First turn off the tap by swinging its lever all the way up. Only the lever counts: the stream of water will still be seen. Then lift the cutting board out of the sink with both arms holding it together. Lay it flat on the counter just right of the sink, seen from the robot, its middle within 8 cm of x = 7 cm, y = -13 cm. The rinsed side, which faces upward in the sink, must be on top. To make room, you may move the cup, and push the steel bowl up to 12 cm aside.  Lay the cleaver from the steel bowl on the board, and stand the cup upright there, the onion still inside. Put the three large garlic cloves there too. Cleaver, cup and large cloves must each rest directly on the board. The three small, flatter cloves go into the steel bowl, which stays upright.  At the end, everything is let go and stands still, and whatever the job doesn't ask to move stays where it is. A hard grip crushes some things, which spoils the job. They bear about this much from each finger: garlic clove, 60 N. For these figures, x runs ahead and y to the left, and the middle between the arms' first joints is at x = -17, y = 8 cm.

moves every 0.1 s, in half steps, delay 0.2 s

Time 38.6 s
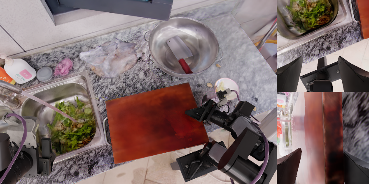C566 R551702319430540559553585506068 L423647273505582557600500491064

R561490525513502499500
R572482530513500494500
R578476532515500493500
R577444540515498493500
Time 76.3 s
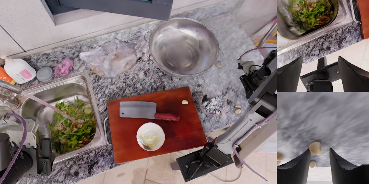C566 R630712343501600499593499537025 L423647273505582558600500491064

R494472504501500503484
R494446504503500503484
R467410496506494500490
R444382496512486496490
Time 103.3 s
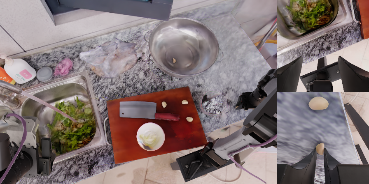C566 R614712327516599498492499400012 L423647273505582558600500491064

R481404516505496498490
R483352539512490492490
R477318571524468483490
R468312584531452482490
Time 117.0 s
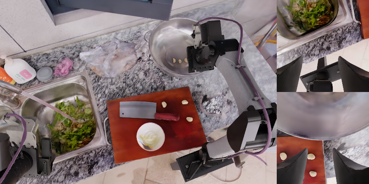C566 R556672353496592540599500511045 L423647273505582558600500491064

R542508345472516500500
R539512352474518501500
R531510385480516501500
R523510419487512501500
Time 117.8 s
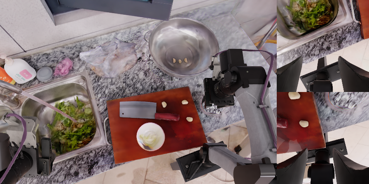C566 R565672317500598518600500499045 L423647273505582558600500491064

R502502488
R502502488
R503500493
R501500496
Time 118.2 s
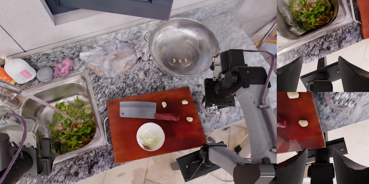C566 R566672316500599517600500498045 L423647273505582558600500491064

hold
hold
hold
hold
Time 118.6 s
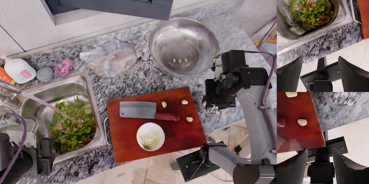C566 R566672316501599517600500497045 L423647273505582558600500491064

hold
hold
hold
hold
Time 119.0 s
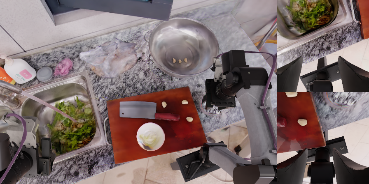C566 R566672316500599517600500497045 L423647273505582558600500491064

hold
hold
hold
hold
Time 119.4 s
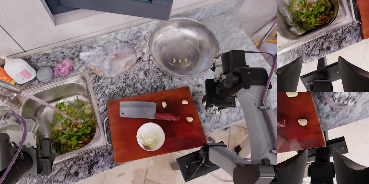C566 R566672316500599517600500497045 L423647273505582558600500491064

hold
hold
hold
hold
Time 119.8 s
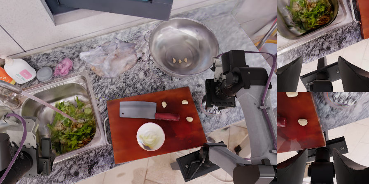C566 R566672316500599517600500497045 L423647273505582558600500491064

done
